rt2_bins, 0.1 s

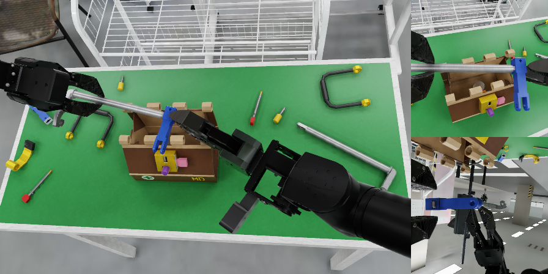R 472 -10 284, 47 88 5, -15 3 99, 36. L 506 157 295, 29 -33 -90, -90 22 -37, 14. Camera 157 -198 915, 40 19 -90, 10 -98 -16

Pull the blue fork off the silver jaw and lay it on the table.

0 129 130 128 128 128 128 154 128 128 128 128 128 128 255
